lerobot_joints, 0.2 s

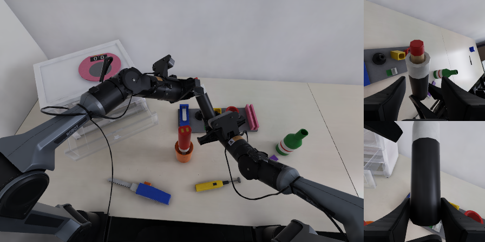R joints 30 82 -33 24 -25 -25, 339 -83 200, 83 42 -36, 49 -87 11, 41. L joints -33 96 -81 -43 37 -1, 371 -16 288, 42 -70 -58, -23 -69 68, 51. Camera 3 -2 709, 53 3 -85, 7 -100 1
{"right_j1.pos": 30.3, "right_j2.pos": 81.5, "right_j3.pos": -33.3, "right_j4.pos": 24.1, "right_j5.pos": -24.8, "right_j6.pos": -25.2, "right_grip.pos": 42, "left_j1.pos": -33.0, "left_j2.pos": 95.5, "left_j3.pos": -81.0, "left_j4.pos": -42.8, "left_j5.pos": 37.3, "left_j6.pos": -1.2, "left_grip.pos": 52}

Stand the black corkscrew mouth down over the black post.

{"right_j1.pos": 32.0, "right_j2.pos": 83.0, "right_j3.pos": -32.8, "right_j4.pos": 31.0, "right_j5.pos": -23.4, "right_j6.pos": -31.1, "right_grip.pos": 0, "left_j1.pos": -32.8, "left_j2.pos": 95.4, "left_j3.pos": -80.1, "left_j4.pos": -38.8, "left_j5.pos": 35.0, "left_j6.pos": -6.4, "left_grip.pos": 51}
